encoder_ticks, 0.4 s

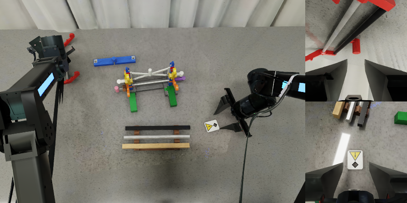R joints -9 131 73 -42 -28 68, 342 -216 48, -9 51 -86, 98 18 0, 51. L joints 5 159 119 -9 -23 -26, 629 376 56, 55 45 -70, -63 77 -1, 27. Camera 148 36 761, 37 -4 -93, -9 -100 0
1947,3538,2880,1566,1724,2826,51,2106,3860,3397,1941,1789,1748,27

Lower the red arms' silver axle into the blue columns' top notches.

1947,3538,2880,1566,1724,2826,51,2111,3883,3411,1986,1783,1776,28
